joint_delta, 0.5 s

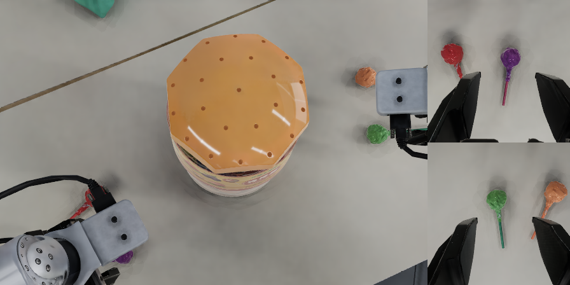R joints -43 -83 29 -3 21 39 69, 277 -254 79, 19 27 -95, 91 -41 7, 47. L joints -69 73 -51 -21 -23 53 -66, 271 138 82, 9 -32 -94, -99 -9 -7, 47. Camera 151 51 824, 24 -11 -96, -40 -92 0

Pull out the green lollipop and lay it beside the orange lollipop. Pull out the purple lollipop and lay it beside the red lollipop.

R506496490500513499499501 L505502506503492491496499
